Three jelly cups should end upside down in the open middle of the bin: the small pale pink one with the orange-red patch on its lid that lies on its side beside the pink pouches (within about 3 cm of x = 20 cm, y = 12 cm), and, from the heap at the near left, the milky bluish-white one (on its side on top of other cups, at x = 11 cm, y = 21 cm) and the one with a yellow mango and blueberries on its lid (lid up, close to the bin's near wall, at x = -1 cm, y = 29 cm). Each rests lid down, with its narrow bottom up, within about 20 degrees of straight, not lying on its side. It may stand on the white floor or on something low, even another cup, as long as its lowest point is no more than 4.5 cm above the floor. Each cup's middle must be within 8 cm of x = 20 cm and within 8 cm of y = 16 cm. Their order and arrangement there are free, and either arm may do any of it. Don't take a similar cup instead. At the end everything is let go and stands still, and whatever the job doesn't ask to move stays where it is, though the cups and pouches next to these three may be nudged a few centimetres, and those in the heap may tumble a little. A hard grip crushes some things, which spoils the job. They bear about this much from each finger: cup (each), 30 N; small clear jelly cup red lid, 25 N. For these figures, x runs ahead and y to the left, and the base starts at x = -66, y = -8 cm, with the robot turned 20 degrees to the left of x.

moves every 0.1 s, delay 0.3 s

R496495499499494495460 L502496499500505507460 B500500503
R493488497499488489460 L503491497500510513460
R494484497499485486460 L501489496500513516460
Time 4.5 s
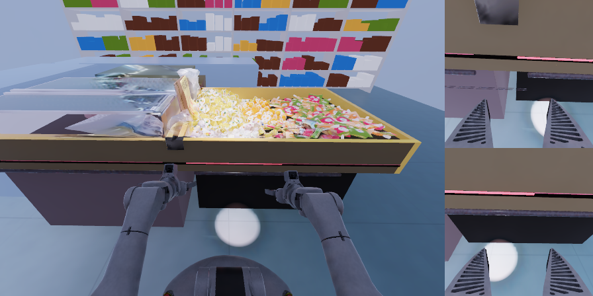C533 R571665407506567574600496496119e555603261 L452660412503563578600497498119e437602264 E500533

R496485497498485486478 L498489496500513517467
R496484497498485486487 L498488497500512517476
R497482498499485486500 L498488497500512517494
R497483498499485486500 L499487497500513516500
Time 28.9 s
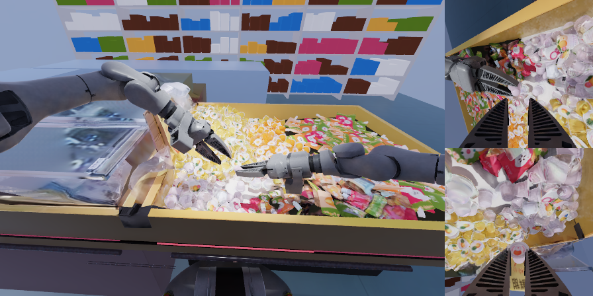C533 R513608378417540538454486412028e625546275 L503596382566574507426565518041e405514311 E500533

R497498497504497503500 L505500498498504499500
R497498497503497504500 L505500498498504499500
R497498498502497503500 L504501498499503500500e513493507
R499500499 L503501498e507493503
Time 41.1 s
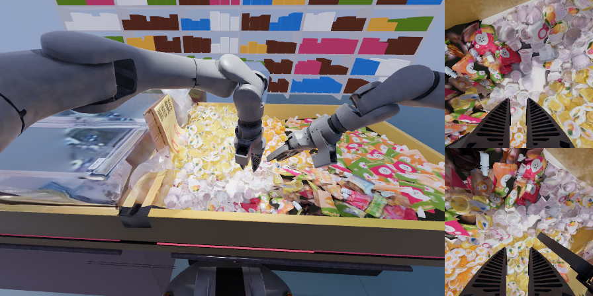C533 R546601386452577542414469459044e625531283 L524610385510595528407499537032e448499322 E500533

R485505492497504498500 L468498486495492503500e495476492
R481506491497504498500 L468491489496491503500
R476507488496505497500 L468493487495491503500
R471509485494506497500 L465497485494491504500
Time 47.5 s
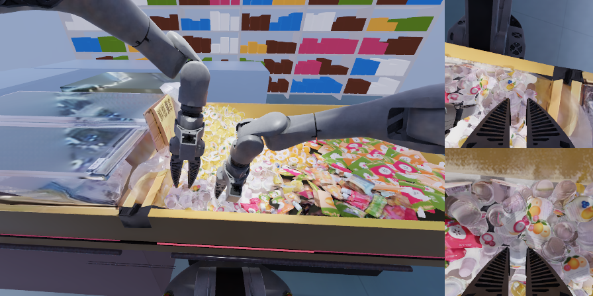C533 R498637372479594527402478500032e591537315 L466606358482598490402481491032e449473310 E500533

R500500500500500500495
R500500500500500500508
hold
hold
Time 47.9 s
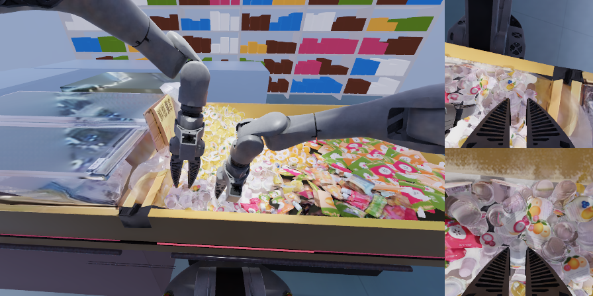C533 R498637372479594527402478500031e591537315 L466606358482598490402481491032e449473310 E500533

hold
R501488499 L500500500500500500528
R502475498 L500500500500500500528
R502467498500501501500 L500500500500500500516
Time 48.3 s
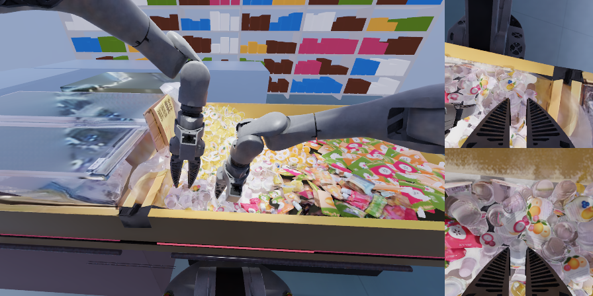C533 R498637372479594527402478500031e591536315 L466606358482598490402481491032e449473310 E500533

R502468498499502502500
R503476500497505504500
R504482501496508505500 Le507497497
R505490502494511507500 Le508497497
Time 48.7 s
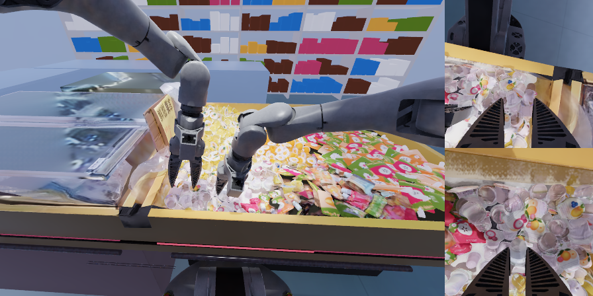C533 R499628370479594527403477502031e594533314 L466606358482598490402481490059e449473309 E500533

R505495504493514509500
R505500505492516511500
R505501505491516511500
R506501506491516510500e512506491
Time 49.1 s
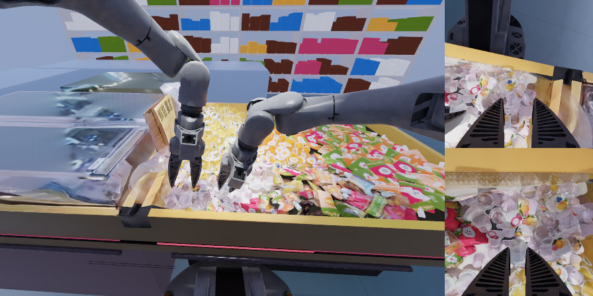C533 R500623371473594523406469517031e598532312 L466606358482598490402481491059e450472309 E500533

R506501506491516510500
R506501506491516511500
R507501506491516511500
R507502506492516510500
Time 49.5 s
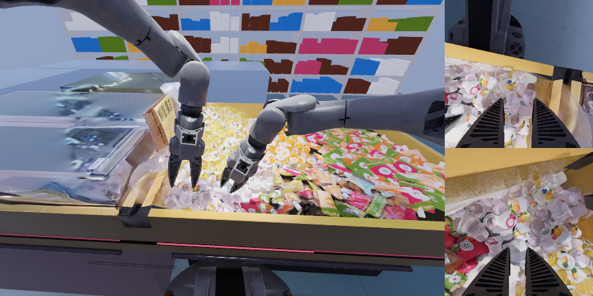C533 R502624372464592518418460541031e602536309 L466606358482598490402481491059e451472309 E500533

R507502506492516510500
R506502505491516510500
R507502505491517510500
R507502506491517510500
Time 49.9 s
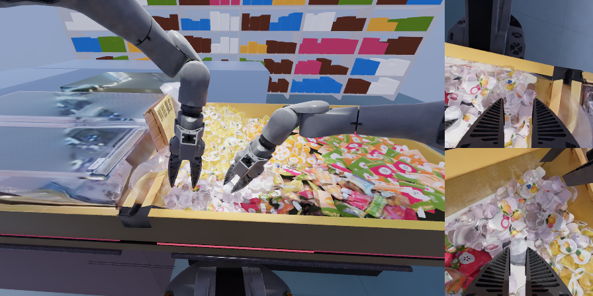C533 R504624374454588516435455562031e607539304 L466606358482598490402481491059e451472309 E500533

R507502505491516510500
R507502505491516510500 L500503499
R507502505491516510500 L501506498
R507502506492516510500 L501510497
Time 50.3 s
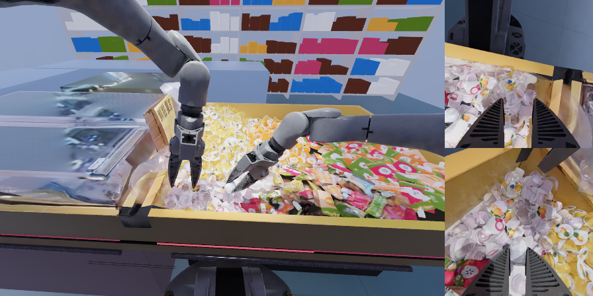C533 R506625376446583516457457579031e610542300 L466606358482598490402481491059e451472309 E500533

R508502506492516510500 L501513497
R508502504491516510500 L501516496
R507502504491516510500 L502519496
R506502504491516510500e507512485 L502521495
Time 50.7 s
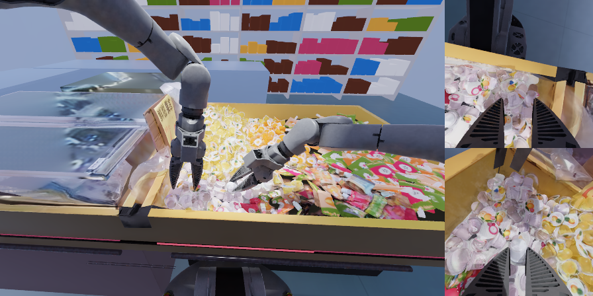C533 R509625378438576519482463591031e614545295 L467609357483598490402482490059e451473310 E500533

R506502504491515510500e506512485 L502521494
R507507501490515510500 L502521494
R508505503491516510500 L502522495
R507502503495510506500 L501514496
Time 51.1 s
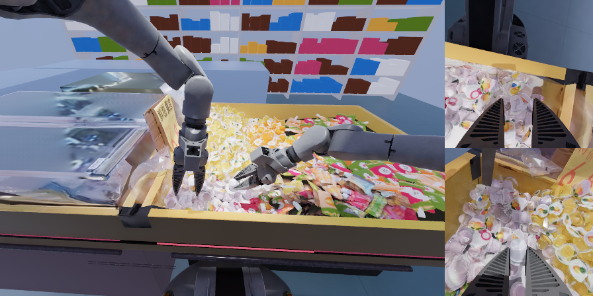C533 R511625380432569524507473596031e617548290 L469616356483598490402482490059e453476311 E500533

R505502501495508505500 L500513496
R502499503495510507500 L501513497
R504500503495510506500 L501514496
R502500501497505503500 L500509498
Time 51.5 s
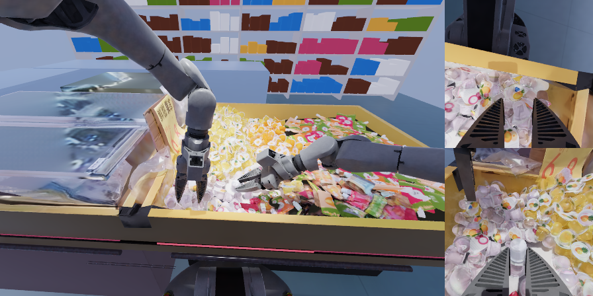C533 R513626381429564529525484596031e619551285 L470621355483598490402482490059e454478313 E500533

R502499502497504503500 L499508498
R501499503497505504500 L499508499
R503500504498506503500 L499508498
R502499503498505503500 L499507498
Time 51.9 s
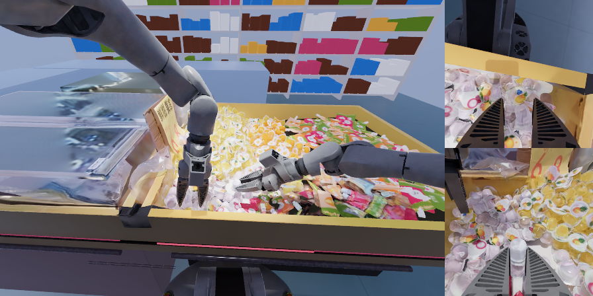C533 R514627381428562532534492594031e620552283 L471625354483598490402482490059e455480314 E500533

R501497502498504503500 L499507498
R501498503498504503500 L500507498
R501498503498504503500 L500507498
R501498502499503502500 L499505499
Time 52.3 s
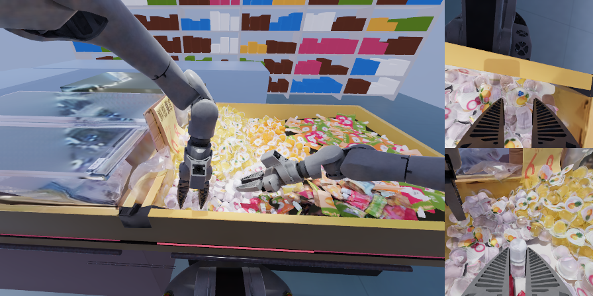C533 R515627382428560535541496591031e620552281 L471627353483598490402482490059e456481314 E500533

R500497502 L498503499
R499496502 L498502500
R499496502 L498502500
R499496502 L498501500
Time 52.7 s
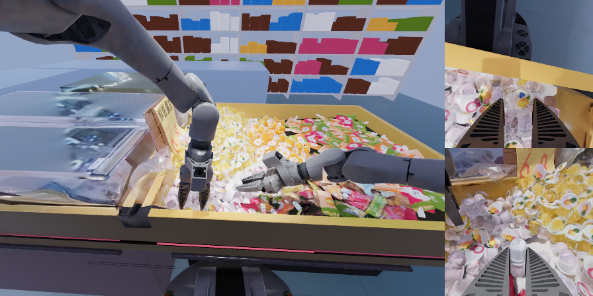C533 R516628382428559536544499590031e620553281 L471628353483598490402482490059e456482315 E500533

R499498501 L498501500
R499498501
hold
hold
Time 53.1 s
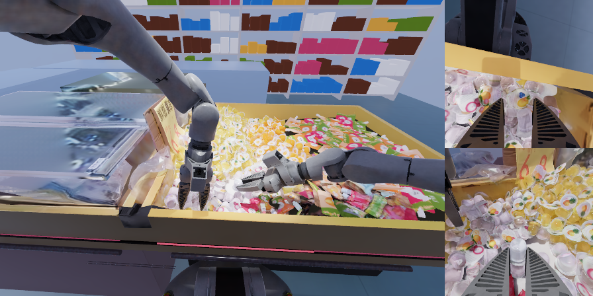C533 R516627382428559536544499590031e620553281 L471629353482598490402481490059e456482315 E500533

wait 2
R500507500 L499507499
R500512500 L498513499
R501516499500500500507 L498514498
R501513498 L499508499
R501513498 L499506499
R501512498 L499507500
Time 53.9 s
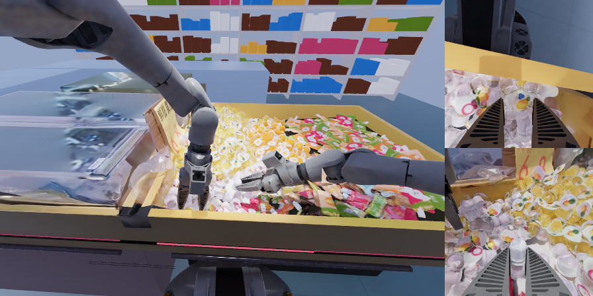C533 R515629383427558537545499589031e620554281 L470632353482598490402481490059e456484315 E500533

R502512498 L499507500
R502511498 L498506500
R501511498 L498505501
R501511497 L498505501
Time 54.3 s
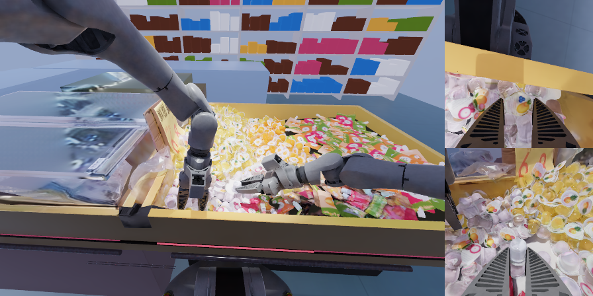C533 R515631383427558537545499589031e619555281 L470635352482598490402481491059e456485316 E500533

R501511497 L498506501501499500500
R501510497 L498505501
R501508497 L498502501
R502506498 L498501501
